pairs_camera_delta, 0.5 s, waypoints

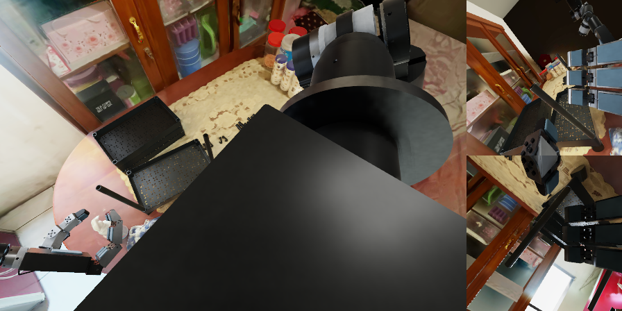R -26 69 779, -41 -80 43, 91 -36 21, 37, tips -111 -65 131, -107 -109 131, -81 -126 130, -58 -144 123. L -383 163 618, 9 -88 47, 100 7 -4, 48, tips -111 64 133, -113 119 134, -88 137 135, -64 155 127. Base. Head -52 62. Camera 876, 0 -46 -89

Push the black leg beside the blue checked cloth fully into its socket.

R: rotation rx=+0.0 ry=+0.1 rz=+0.0 grip=-1 thumb thumb_x=+0 thumb_y=+0 thumb_z=+0 index index_x=+1 index_y=+1 index_z=+0 middle middle_x=+0 middle_y=+1 middle_z=+0 ring ring_x=+0 ring_y=+0 ring_z=+0 | L: position x=+11 y=-23 z=+14 rotation rx=-0.2 ry=+0.2 rz=+0.4 grip=-1 thumb thumb_x=+0 thumb_y=+0 thumb_z=+0 index index_x=+0 index_y=+0 index_z=+0 middle middle_x=+0 middle_y=+0 middle_z=+0 ring ring_x=+0 ring_y=+0 ring_z=+0 | base forward=+0 left=+0 turn_left=+0.0
